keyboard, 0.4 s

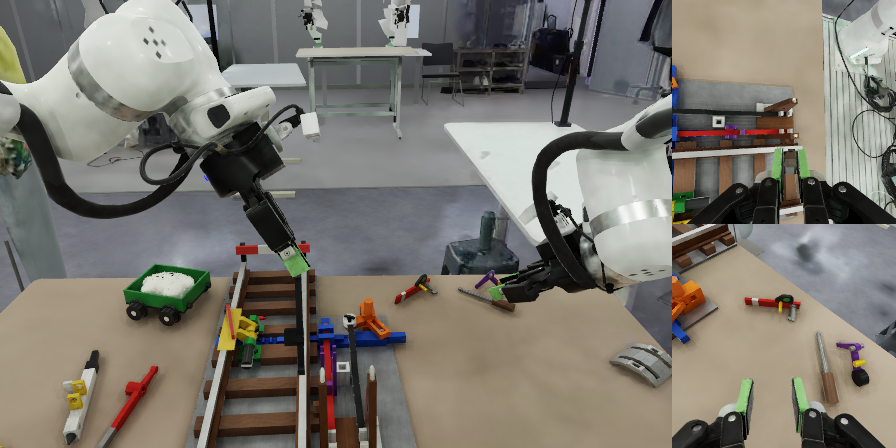R 278 459 709, -57 62 55, 68 -2 73, 33. L -50 303 523, 52 80 -30, 5 -38 -92, 11. Camera 557, 0 43 90, 100 1 0

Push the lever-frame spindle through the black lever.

R> d33 f25 w22 i1 j1 x1 L> x11
